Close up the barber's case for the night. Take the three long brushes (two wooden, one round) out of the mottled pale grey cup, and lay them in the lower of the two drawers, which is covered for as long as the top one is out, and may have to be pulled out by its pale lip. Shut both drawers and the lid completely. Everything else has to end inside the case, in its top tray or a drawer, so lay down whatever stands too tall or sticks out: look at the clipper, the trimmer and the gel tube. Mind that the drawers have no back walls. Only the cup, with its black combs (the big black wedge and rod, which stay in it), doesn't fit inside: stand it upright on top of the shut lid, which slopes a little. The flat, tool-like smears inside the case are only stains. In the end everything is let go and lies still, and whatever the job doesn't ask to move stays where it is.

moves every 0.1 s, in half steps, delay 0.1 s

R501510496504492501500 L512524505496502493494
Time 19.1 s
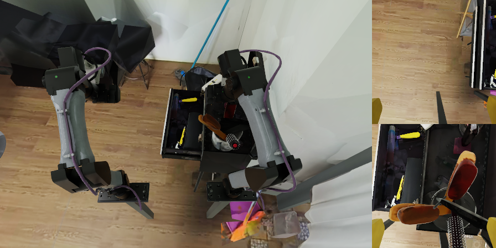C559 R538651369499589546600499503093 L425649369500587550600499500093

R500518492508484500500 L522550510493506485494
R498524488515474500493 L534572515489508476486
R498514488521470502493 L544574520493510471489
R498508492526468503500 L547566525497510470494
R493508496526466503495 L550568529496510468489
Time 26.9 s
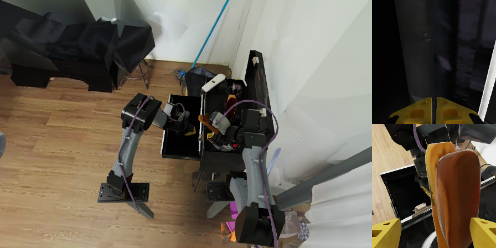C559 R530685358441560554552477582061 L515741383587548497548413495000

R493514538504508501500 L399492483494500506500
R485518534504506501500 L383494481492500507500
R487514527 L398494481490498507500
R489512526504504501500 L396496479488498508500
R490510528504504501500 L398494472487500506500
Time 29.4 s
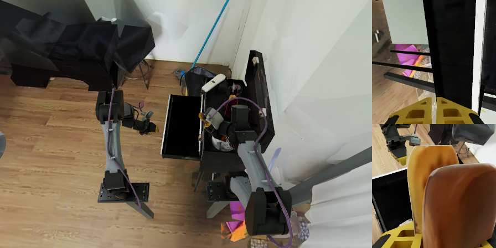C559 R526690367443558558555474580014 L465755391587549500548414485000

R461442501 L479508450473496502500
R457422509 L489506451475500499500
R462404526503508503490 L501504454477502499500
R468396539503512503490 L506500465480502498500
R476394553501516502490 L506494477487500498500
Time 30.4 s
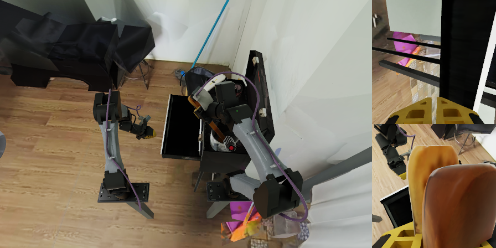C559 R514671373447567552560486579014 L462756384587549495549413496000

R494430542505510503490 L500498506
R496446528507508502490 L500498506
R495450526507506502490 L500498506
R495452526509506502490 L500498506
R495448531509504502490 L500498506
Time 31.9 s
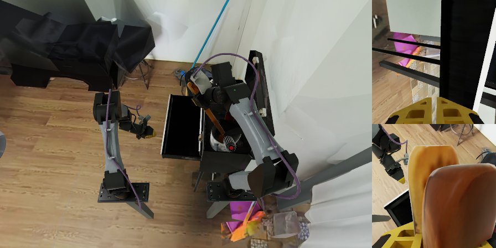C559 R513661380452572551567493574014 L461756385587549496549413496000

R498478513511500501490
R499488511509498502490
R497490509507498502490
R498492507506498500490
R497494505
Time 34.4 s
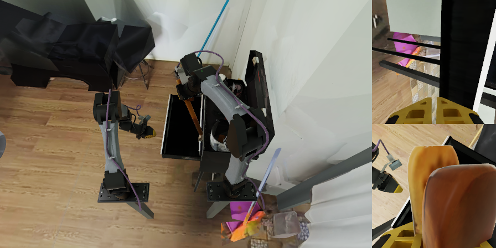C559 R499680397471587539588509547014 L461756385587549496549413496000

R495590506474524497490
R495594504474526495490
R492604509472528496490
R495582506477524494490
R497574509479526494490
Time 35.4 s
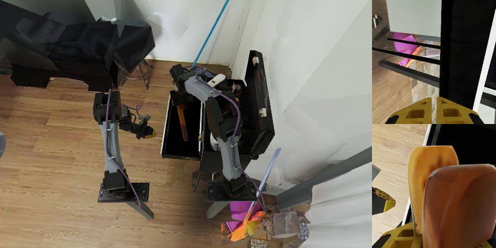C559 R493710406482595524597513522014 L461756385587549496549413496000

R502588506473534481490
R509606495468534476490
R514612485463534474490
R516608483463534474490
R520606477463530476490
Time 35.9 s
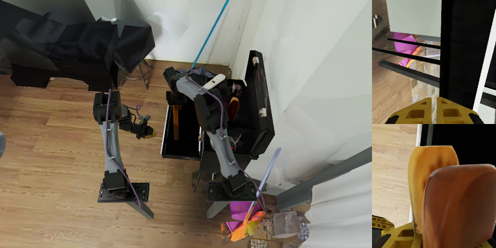C559 R488725414489598519599509507014 L461756385587549496549413496000

R526608467464526477490
R531598457465520479490
R534600452467514481490
R534592452469510482490
R530586455471508486490
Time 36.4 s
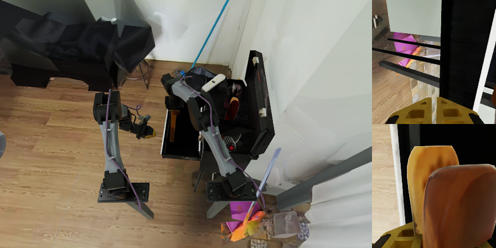C559 R486742416496599510600505497014 L461756385587549496549413496000

R529564458475508487490
R531556457476508489490
R529550458478508490490
R528550460478508490490
R526552461478508490490
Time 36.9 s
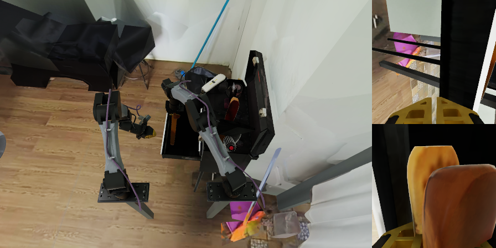C559 R487751415498600507600502496014 L461756385587549496549413496000

R526550463481508491490
R526546461481508491490
R524548461481508493490
R525554459481506491490
R525560457481506491490
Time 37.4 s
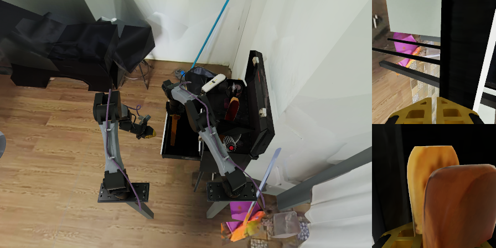C559 R488753415499600506600502495014 L461756385587549496549413496000

R523556458481506491490
R523546458481506491490
R523536458481506493490
R523532460481506493490
R523530458481506493490
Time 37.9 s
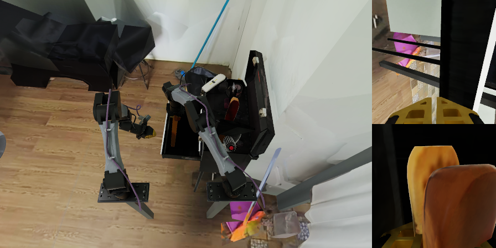C559 R488757415499600506600501495014 L461756385587549496549413496000

R523530458481506491514
R521530460483506493511
R520526463483504493509
R510520470488502495500
R506510479491500497500
R504502486
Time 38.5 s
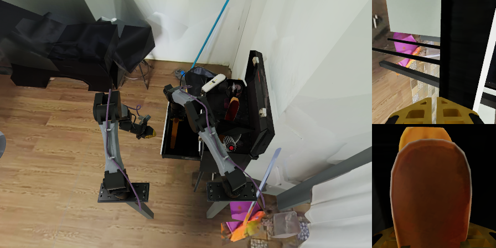C559 R490760412501600501600499492024 L461756385587549496549413496000

R505500488
R505500488
R505500488
R505500488
R504500493
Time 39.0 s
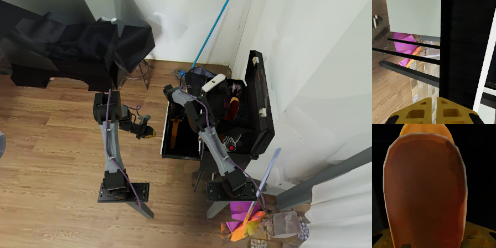C559 R490760411501600499600499492024 L461756385587549496549413496000

hold
hold
hold
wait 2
R499474502
R499446502
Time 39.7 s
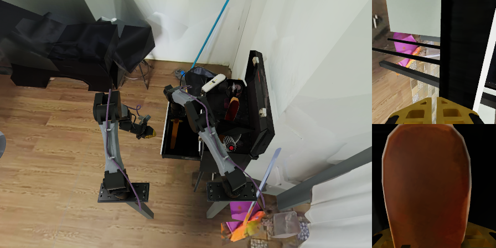C559 R491760410502600497600498492024 L461756385587549496549413496000

R497404505508500500500
R492360515515500502500
R500324515528500504500
R498340521531502505500
R512338517538502501500
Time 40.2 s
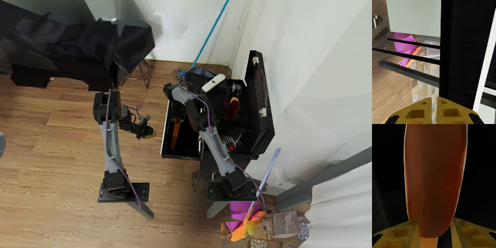C559 R493749405505600493600495493024 L461756385587549496549413496000

R530358510549506498504
R560370484552508493500
R568362484562510492507
R562352504572510497505
R559352509578512495506
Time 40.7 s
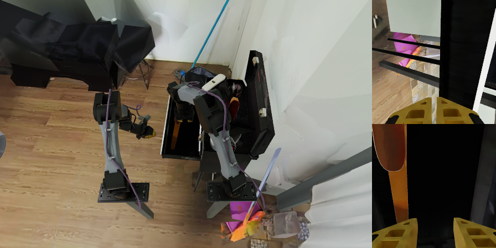C559 R504730393512599505599488491031 L461756385587549496549413496000

R562356504579512493500
R559358503578514489506
R557360502579514486505
R554362505579516486507
R554366500579518486505
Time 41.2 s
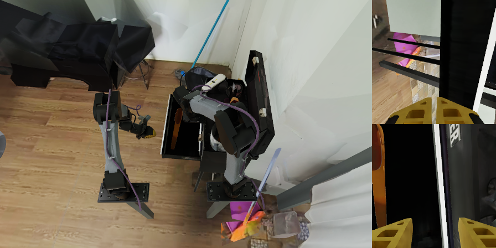C559 R517711383522591535597483485040 L461756385587549496549413496000

R561374496578522487506
R569382492578524487500
R573398486576526489507
R574408484573528493505
R558422493564524497500
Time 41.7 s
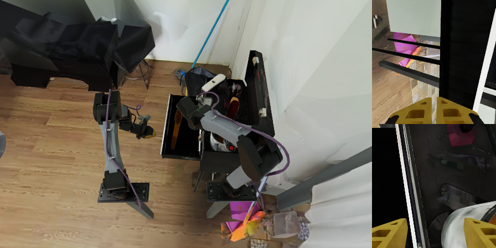C559 R529697375535573558593477473050 L461756385587549496549413496000

R551428497561524500500
R546436499557522502500
R543442495553520503500
R537442497552518505500
R528444502548516506500
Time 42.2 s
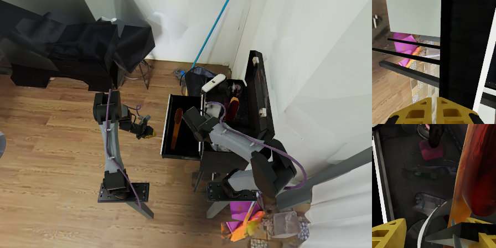C559 R539694370544559567589477461051 L461756385587549496549413496000

R524448503544514508507
R520450504540512507507
R520452502540512507500
R520452502538512507500
R520454502538512507500
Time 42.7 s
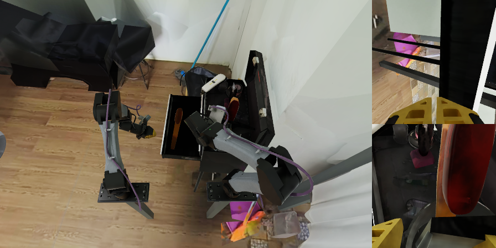C559 R542692368548552571587479456057 L461756385587549496549413496000

R520456502538512509500
R514456504534510509500
R511458507532508509500
R505458509530508510500
R505460509530508510500
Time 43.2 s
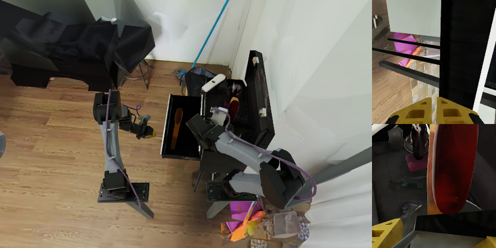C559 R544691367550549572586480454057 L461756385587549496549413496000

R505460509528508510500
R505460509528508510500
R505466509526506509500
R502476508519504507500
R500488506511502503500
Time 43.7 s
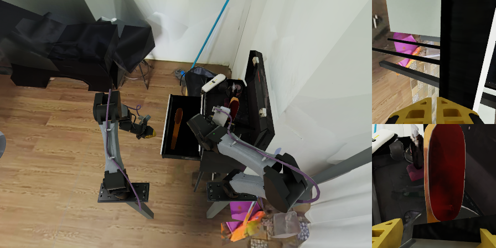C559 R545687367550543575586487450057 L461756385587549496549413496000

R497494505
hold
hold
R500504500
R499504498
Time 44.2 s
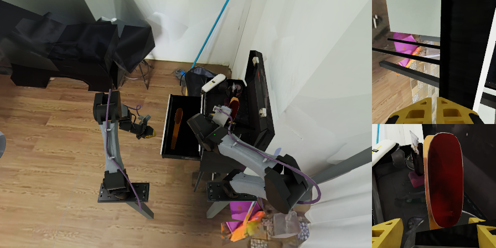C559 R545686368550540577585491449057 L461756385587549496549413496000

R499504498
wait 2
R511510515498500501500
R522518531499500502500
R534526550499502504500
R532528565500498508500
R518524568503494510500
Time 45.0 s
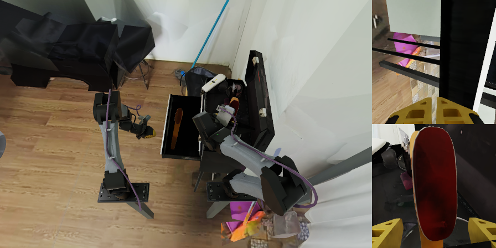C559 R551689371554540574583490445057 L461756385587549496549413496000

R507522565503488510500
R500514556505486509500
R501510552504488507500
R495504539504490507500
R490502528504490505500
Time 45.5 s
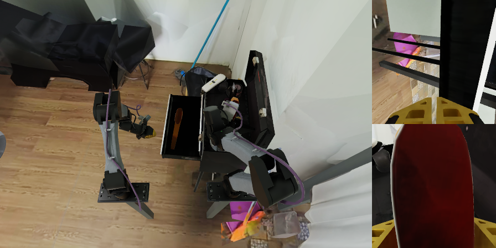C559 R556694380554542573583491445057 L461756385587549496549413496000

R487498521504492505500
R490500516502492506500
R491502513502494506460
R493502512500494506460
R495502510501496504461
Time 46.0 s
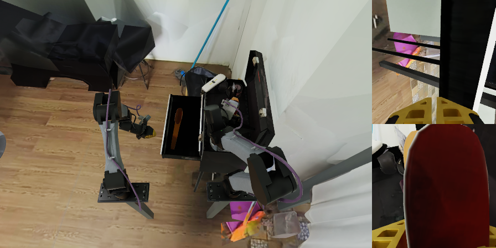C559 R555694382551541576584493447018 L461756385587549496549413496000

R498502507501496502481
R494502506501496504487
R495500504501498504488
R498502501501500502488
R504482513
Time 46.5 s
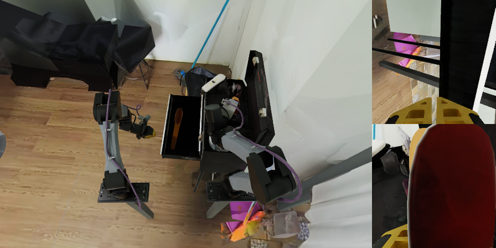C559 R554694383550541576585493448013 L461756385587549496549413496000

R510462526
R517440541
R519420551
R507412550493498498490
R495412545482494497490
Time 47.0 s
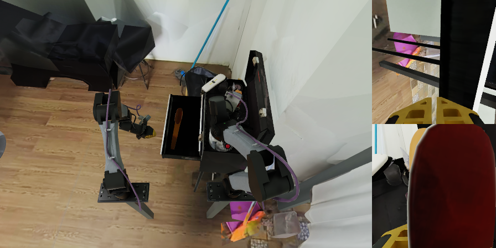C559 R557686389549542577585497447013 L461756385587549496549413496000

R473418535470492497490
R463424524459490496490
R461444510455492497490
R463462495455492497490
R477488480463496496490
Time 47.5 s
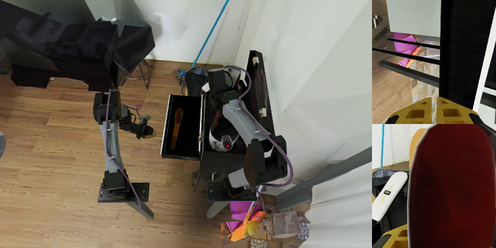C559 R551668400544551574588492453013 L461756385587549496549413496000

R494502473474500495490
R502506472484502494490
R502498480491502497490
R501492489
R500488492
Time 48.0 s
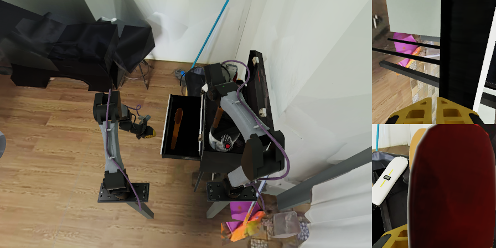C559 R549669398543560567589485457013 L461756385587549496549413496000

R500486494
R499488498
R504492499
R504494499
R504494499
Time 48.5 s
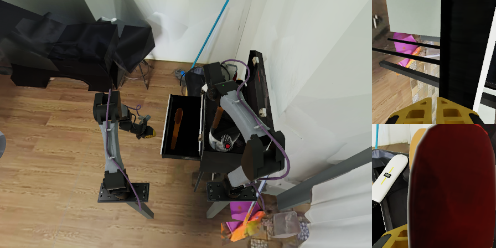C559 R548668397543561567589484457013 L461756385587549496549413496000

R504496501
R504496501
R504496501
R502496501
hold
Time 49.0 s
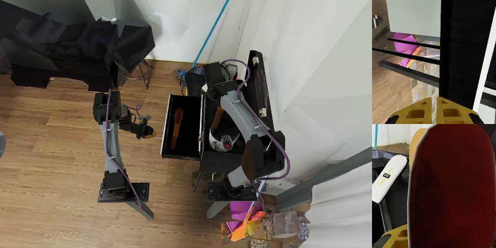C559 R549667397544561566588484456013 L461756385587549496549413496000

hold
hold
hold
R476508497492496500490
R455516491484494503490
R434536489475492501490
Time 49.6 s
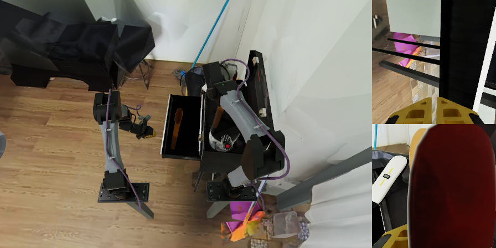C559 R547667398544561567589484457013 L461756385587549496549413496000

R430556482469492501490
R437568477466494500490
R449578482472496498490
R457584488480496498490
R460590493487496498490
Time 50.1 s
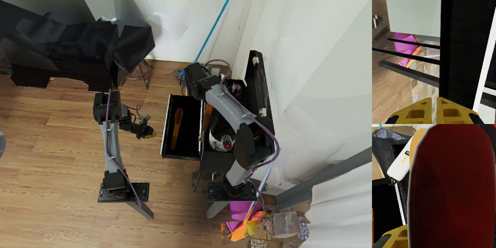C559 R533675397540569561591478465013 L461756385587549496549413496000

R461598497489496497490
R463606501491498497490
R462604507495498497490
R465602509497498497490
R467600510497496497490
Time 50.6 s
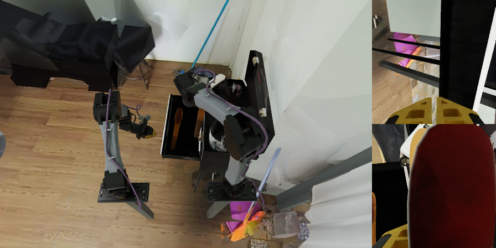C559 R524690398539571558592474470013 L461756385587549496549413496000

R469598509498496494490
R471602509496496495490
R473604508496494495490
R476602509494494495490
R480602508494494494490
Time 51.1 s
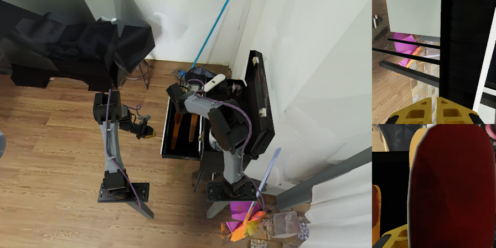C559 R517707401538572559592472474013 L461756385587549496549413496000

R478604509491492492490
R477604507491490492490
R479602506486490494490
R481598508482490495490
R481588508482490497490
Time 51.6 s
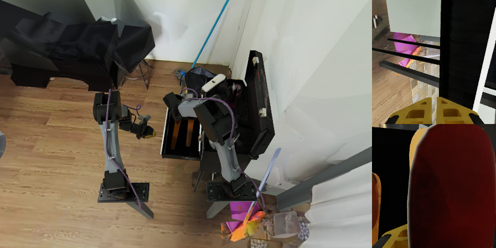C559 R512726403539573556592467478013 L461756385587549496549413496000

R484590503470492503490
R490598495457492505490
R497578489461494503490
R511582476454496501490
R521582465451496498490
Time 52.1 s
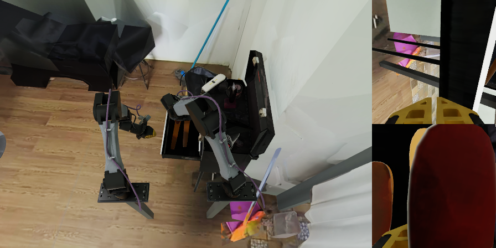C559 R507739408536579550593468484013 L461756385587549496549413496000

R517578468454496499490
R520576463460496498490
R521568460466496498490
R518562463472496498490
R517552466475498499490
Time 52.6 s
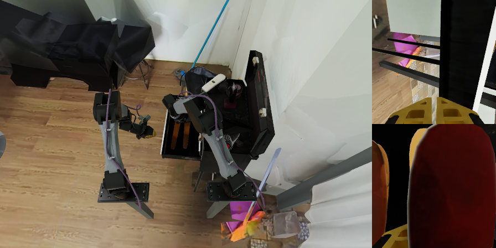C559 R507748407535585539594466489013 L461756385587549496549413496000

R517548472479498498490
R515544474481498499490
R517544474483498499490
R517546474483498499490
R518548476483498499490
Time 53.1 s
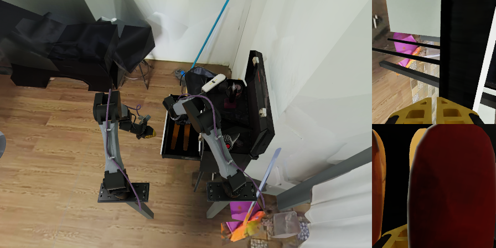C559 R508752406535586537593466491013 L461756385587549496549413496000

R518544476483498499490
R516536476485498500490
R513528479485498500490
R513526481486498502490
R515526479485498500514
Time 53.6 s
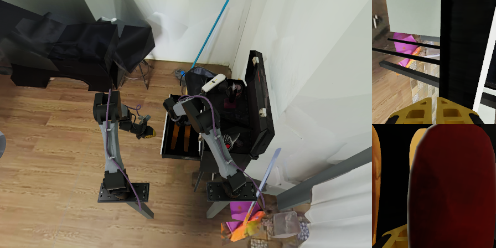C559 R508754406536586536593465491013 L461756385587549496549413496000

R513526479485498500512
R513526479487498500509
R509522483489500499500
R507516483492500500500
R507510488
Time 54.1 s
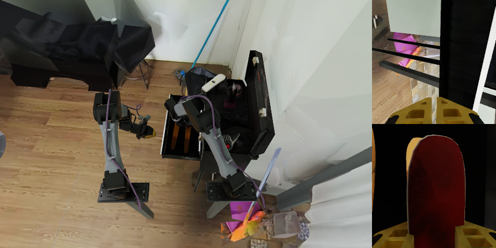C559 R509756405535588533594466493024 L461756385587549496549413496000

R505506490
R505506490
R505504490
R505504490
R505504490
R505504490
R505504490
R505504490
R505504490
R505504490
R505504490
R505504490
R505504490
R505474490
R505444490
R506412492511500497500
R502378499530500495500
R493354517551500497500
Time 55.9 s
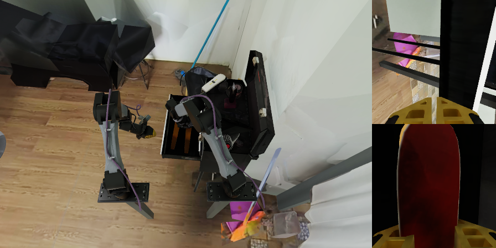C559 R512755400536589529593464494024 L461756385587549496549413496000

R484340538568500498500
R483328528565504508500
R482362531551506510500
R493350517542512514500
R501346498529514519506
